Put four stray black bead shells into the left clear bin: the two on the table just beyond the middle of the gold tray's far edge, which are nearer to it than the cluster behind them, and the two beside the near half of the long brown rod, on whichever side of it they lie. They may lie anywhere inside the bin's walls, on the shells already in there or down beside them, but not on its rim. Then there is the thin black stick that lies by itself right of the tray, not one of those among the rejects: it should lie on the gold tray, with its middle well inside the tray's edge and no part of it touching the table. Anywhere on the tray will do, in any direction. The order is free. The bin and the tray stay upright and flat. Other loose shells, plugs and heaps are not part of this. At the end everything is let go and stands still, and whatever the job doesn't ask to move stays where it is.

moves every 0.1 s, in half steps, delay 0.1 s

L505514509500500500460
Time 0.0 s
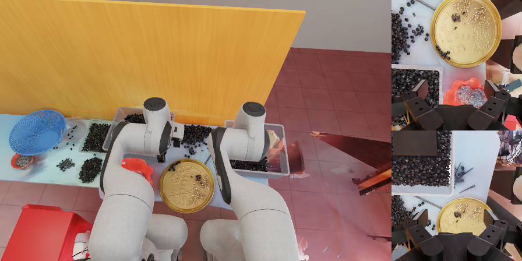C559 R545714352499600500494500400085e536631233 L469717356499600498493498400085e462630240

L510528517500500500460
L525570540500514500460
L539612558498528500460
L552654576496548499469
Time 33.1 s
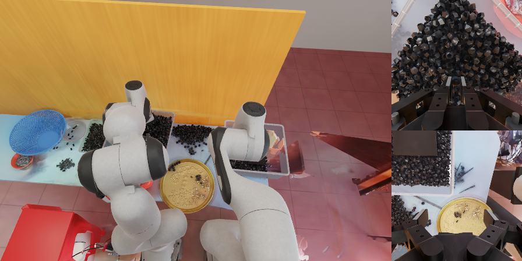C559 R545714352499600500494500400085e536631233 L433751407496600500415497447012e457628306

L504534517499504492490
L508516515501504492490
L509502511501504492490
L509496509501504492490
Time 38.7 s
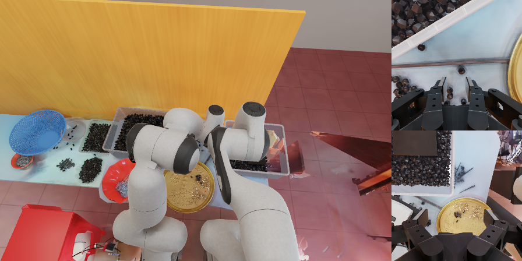C559 R545714352499600500494500400085e536631233 L525777397500600499444499417030e478638322

hold
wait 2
L500506498500490500500
L499510496500480500500
L497520494500472500500
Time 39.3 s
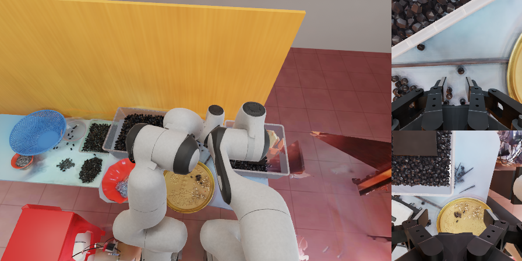C559 R545714352499600500494500400085e536631233 L525777397499600499447499415030e478638322

L495528493500468498500
L495538495500476500500
L498546498500486500500
L502552498500494500500
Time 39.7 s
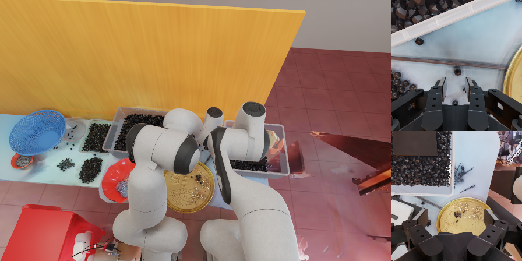C559 R545714352499600500494500400085e536631233 L523780395500600500458499409030e479639323

L504558501
L502554500
L500548500
L499536504
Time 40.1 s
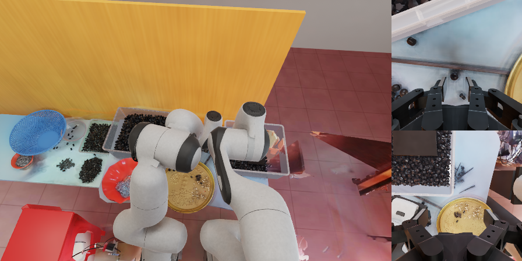C559 R545714352499600500494500400085e536631233 L523785393500600499459499409030e480640325

L501526506
L503518508
L503516508
L505514509
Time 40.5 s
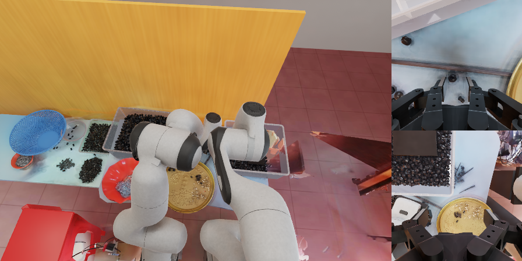C559 R545714352499600500494500400085e536631233 L523787393500600500459500409030e480641326

L505512509
L505508509
L503504508
L501500508
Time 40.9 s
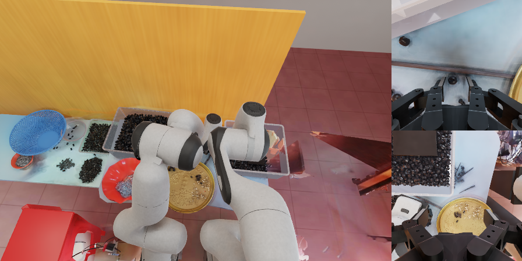C559 R545714352499600500494500400085e536631233 L523789394500600500459500409030e481642327

L499498504
L500498502
hold
hold
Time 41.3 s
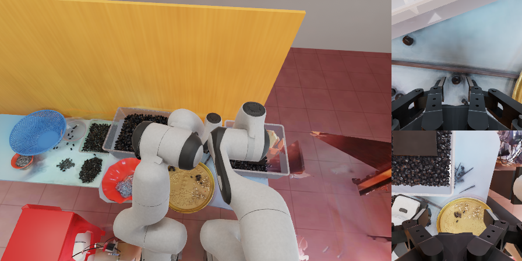C559 R545714352499600500494500400085e536631233 L523789394500600500459500409030e481643327

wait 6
L498498498500500500470
L500498498500500500470
L500498498500500500471
L500498498500500500486
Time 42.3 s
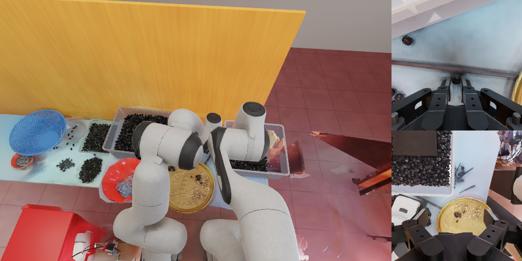C559 R545714352499600500494500400085e536631233 L523789394500600500459500409013e481643327

L498484498500500500487
L496470497500500500488
L476430499500500500488
L458394500
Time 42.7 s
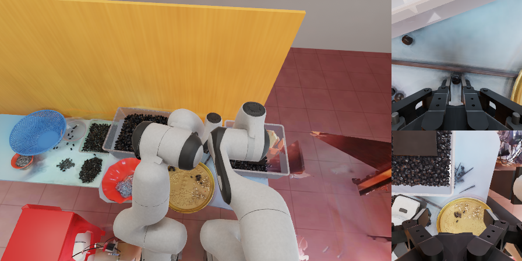C559 R545714352499600500494500400085e536631233 L523787395499600500459499409013e480641325

L423366500
L394354496
L367362486
L353376480
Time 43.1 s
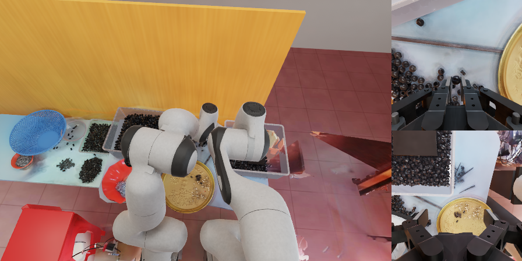C559 R545714352499600500494500400085e536631233 L511769399497600500460499409013e475634315

L350394476
L350408476499500494490
L350422478499500494490
L349430482501500494490
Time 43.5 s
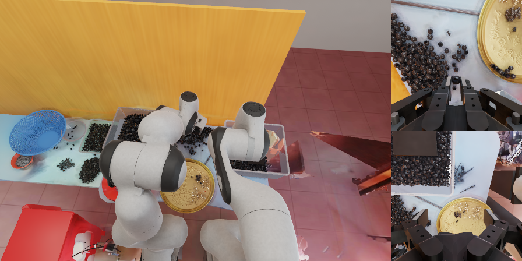C559 R545714352499600500494500400085e536631233 L486754399497600499460498408013e468627303

L347440483501502492490
L347448485501502492490
L346462487501502492490
L346474489501500492490
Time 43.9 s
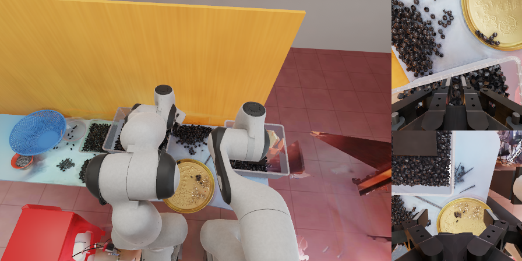C559 R545714352499600500494500400085e536631233 L460745399496600500460498408013e464625296

L356498493501500492490
L363518498501502492490
L401544503501502492490
L432568509501502492490
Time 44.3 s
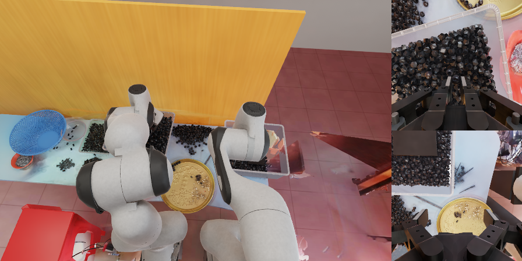C559 R545714352499600500494500400085e536631233 L437745396497600499460498408013e460625296

L470570516501502492490
L494564517501502492490
L504542517503502492490
L506520517505502493490
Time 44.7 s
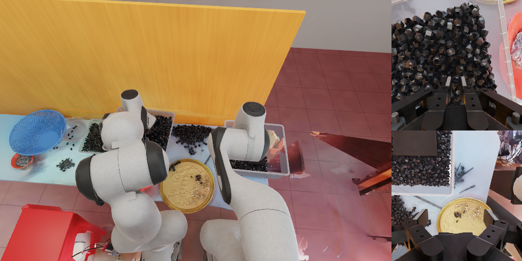C559 R545714352499600500494500400085e536631233 L432755396497600497460496408013e458626301

L506506515505502493490
L506498513505502493490
L506498513505502493514
L507500511505502493510
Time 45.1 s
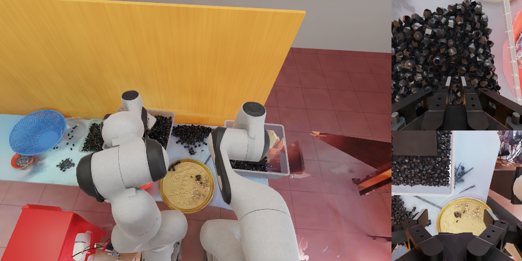C559 R545714352499600500494500400085e536631233 L432755397498600498460497408013e458627303

L505502507503500494510
L501502504
hold
L498502502
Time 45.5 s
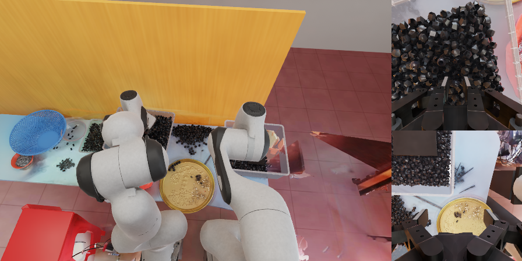C559 R545714352499600500494500400085e536631233 L433755398500600499460499409022e458627303

L498502502
hold
hold
hold
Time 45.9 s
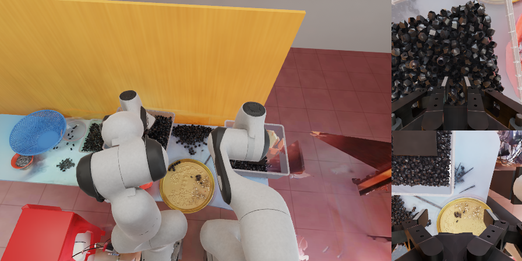C559 R545714352499600500494500400085e536631233 L433755398500600499460500408022e457627303

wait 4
R504500501 L502484498500502500500
R510500499 L506468497500504500500
R524500499 L535434478500510500500
R539500497 L562404460500516500500
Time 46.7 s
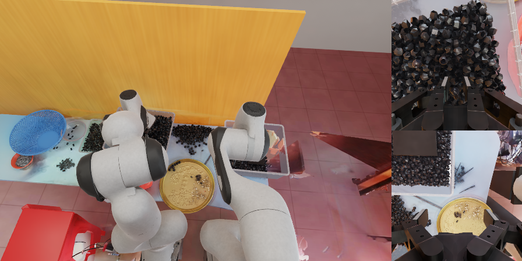C559 R545714352498600500493500400085e536631233 L434754399500600500458500409022e458626301

R553500497 L604390431500526500500
R565500497 L636390407502532500500
R569500495 L659412386502538502500
R569500497 L668434373502540502500
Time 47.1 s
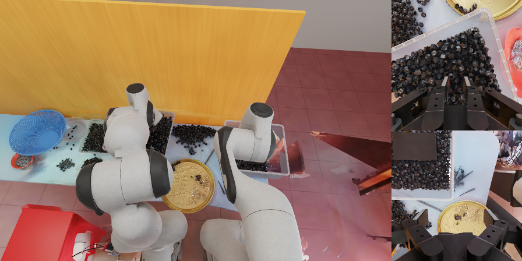C559 R551714351497600501493500400085e537631233 L450739394500600500446500416022e463624289

R569500497 L669458367500542500500
R569498499 L665474369500544500500
R568498501 L658490372500546500500
R570498503 L656500376502546500500
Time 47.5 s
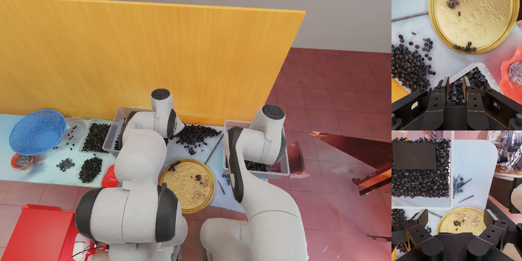C559 R560714350497600501493501400085e536631233 L477734379500600499428500430022e467622271

R572498506 L653512379502544500500
R574498508 L651520381502542502500
R573498510 L647532385502540502500
R575500512 L644542390502536500500
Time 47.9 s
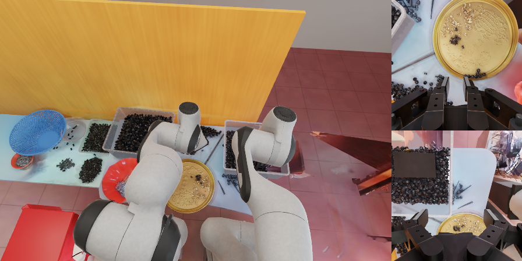C559 R568714348497600501493501400085e536631234 L503737363500600498414499449022e468623263

R573500512 L639560398504530501500
R573500512 L634574403504524501500
R567500513 L625598410502514500500
R559500512 L620620417
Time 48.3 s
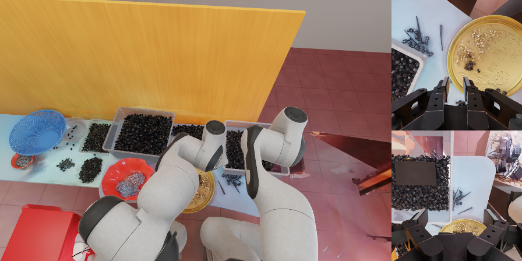C559 R575714348497600501493501400085e537630236 L525745350500600501407501464022e470623264

R549502513 L600642431
R541502514 L582658442
R533502512 L552650461496498503500
R527500512 L530640474496498503500
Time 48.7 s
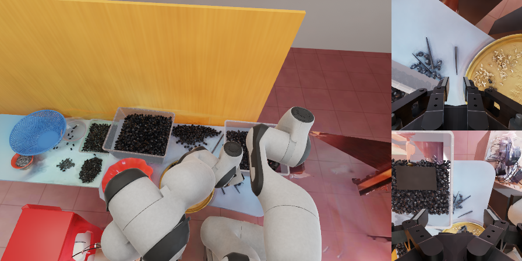C559 R579714348497600501493501400085e537629237 L539764340501600502406501465022e477624279

R525500511 L514604488
R525500511 L506572499
R525500511 L499538508
R521500511 L495514509
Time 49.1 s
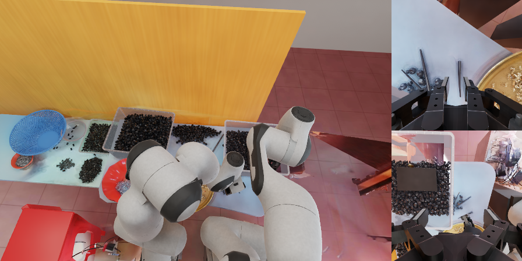C559 R580714349498600501493501400085e537629238 L542779338501600498407500464022e482627297

R515502508 L493502509
R507502505 L491498505
L489498505
L490500503
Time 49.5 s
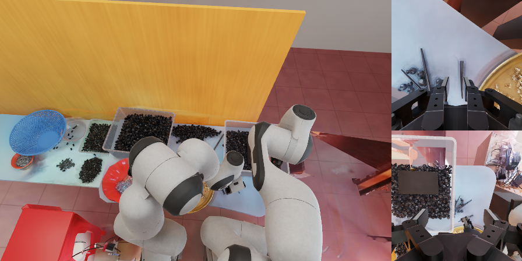C559 R582714350499600500494500400085e538628241 L542779339501600498407500464022e483628299

R498498498 L490500503
R496496497 L492498501
R496496497 L494498497
R496498497 L497498496
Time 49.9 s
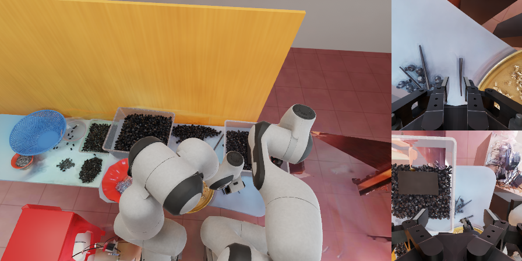C559 R582714350499600500494500400085e538627241 L541779339500600500407500463022e483628299

R496498497 L497498494
R496498497 L497498494
R496498497 L497498496
R496498497 L496498497
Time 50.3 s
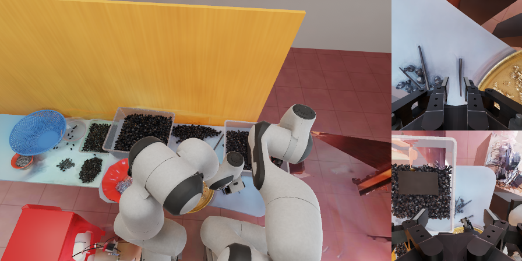C559 R582714350499600500494500400085e538627241 L541779339500600500407500464022e483628299

R496498497 L496496499
R496498497 L498496502
R496498497 L498496502
R496498497
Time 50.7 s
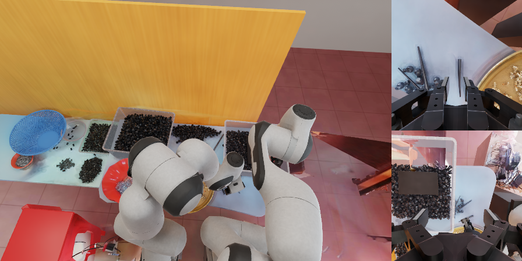C559 R582714350499600500494500400085e538627241 L541779339500600500407500464022e483628299

R496498497
R496500497
R497500496
R497502496
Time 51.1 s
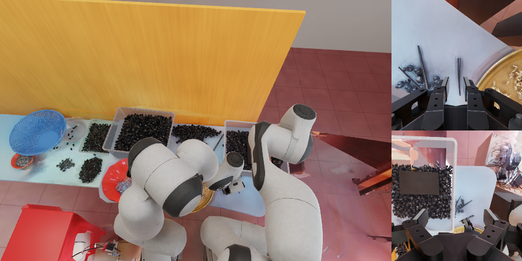C559 R582713350499600501494501400085e538628240 L541779339500600500407500464022e482627298

R497504496
R497504496
R498502498
hold
hold
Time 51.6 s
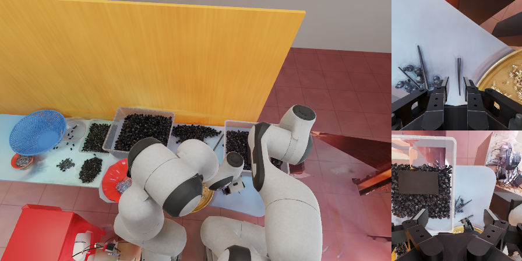C559 R582714350499600501494500400085e538628240 L541779339500600500407500464022e483627298

hold
L502514498502498500500
L504526499504496503500
L502538498504496501500
L507550495
L507554493
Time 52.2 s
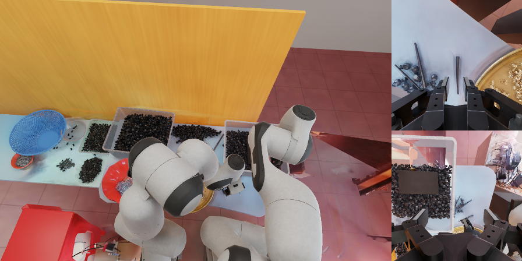C559 R582714350499600501494500400085e538628240 L540780339497600504407499462022e483628300

L507554493
L505548493
L503542494
L506530497
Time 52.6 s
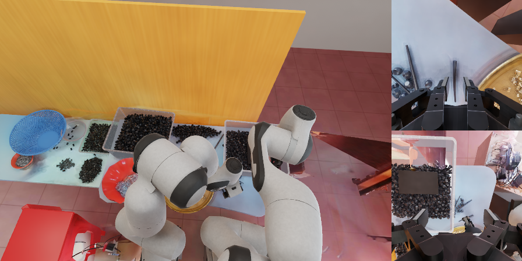C559 R582714350499600501494500400085e538628240 L539786338498600503408499462022e485630304

L510522499
L512516502
L512514502
L512514502
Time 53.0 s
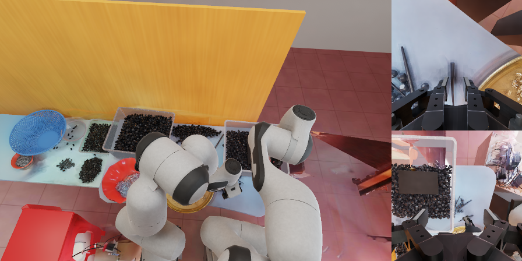C559 R582714350499600501494500400085e538628240 L538787337498600503408499462022e486631305

L512514502
L510514501
L510512503
L507508505
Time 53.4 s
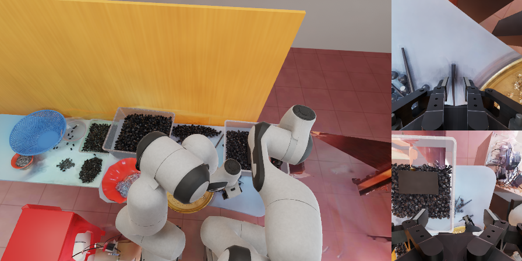C559 R582714349499600500494500400085e538628240 L539788337499600503408500462022e487632306

L505502505
L504500503
hold
hold
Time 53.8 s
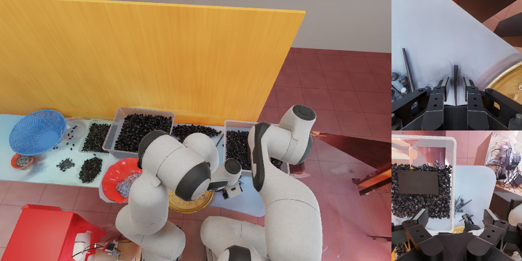C559 R582714349499600500494500400085e538628240 L540789337499600502408500462023e487632308

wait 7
L500496502502500502478
L500496502502500502478
L500496500502500502478
L494498499500500502493
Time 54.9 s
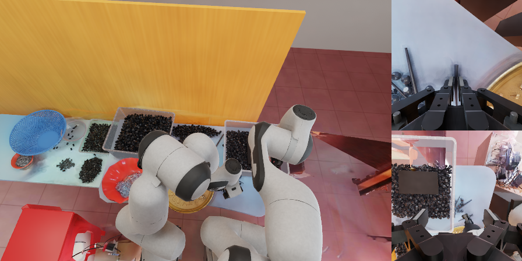C559 R582714349499600500494500400085e538628240 L541789338500600503408501462006e487632308

L492486499500500502494
L490472499500500502494
L475434505500500502494
L458396511
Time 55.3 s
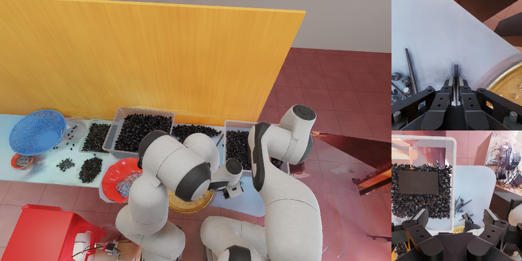C559 R582714349499600500494500400085e538628240 L541788337499600502408499461006e486631304

L414382523
L366384533508502501494
L326418535510500503494
L308450535508500503494
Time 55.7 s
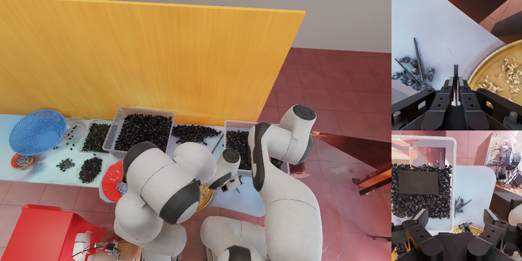C559 R582714350499600500494500400085e538628240 L531773343499600501408500462006e479625291

L306490530
L314518530
L335546526
L351564526
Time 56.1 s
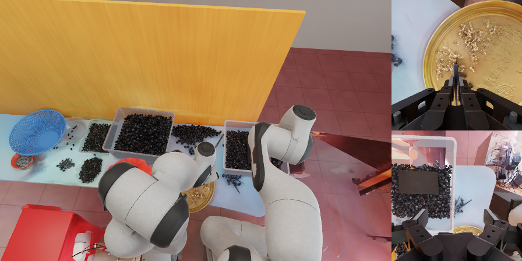C559 R582714350499600500494500400085e538628240 L505772349498600502408499461006e472623283

L384576519
L414584513
L451576504
L478566499
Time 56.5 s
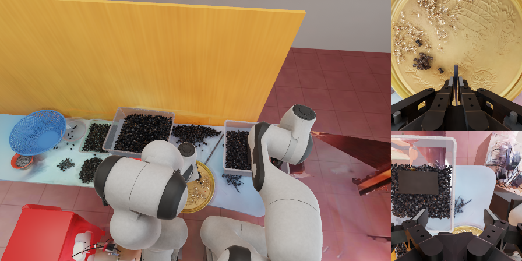C559 R582714350499600500494500400085e538628240 L488781352496600504407498462006e470624293

L496546499
L501530504
L505516505
L508510503
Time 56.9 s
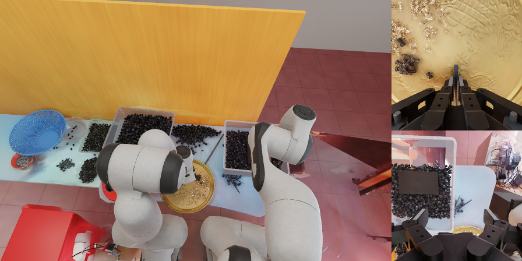C559 R582714350499600500494500400085e538628240 L487787352497600502408498462006e468627303

L508506501
L506504501
L504504501503500496520
L504504501503500496520
